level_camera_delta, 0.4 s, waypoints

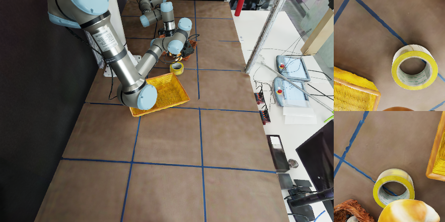R 72 826 1063, -8 94 33, -86 11 -50, 48. L 39 830 1086, 15 92 -36, 79 11 61, 87. Camera 1004, -1 82 58, 100 1 0

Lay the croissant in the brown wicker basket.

R500500499500500500460 L500502499500500500441
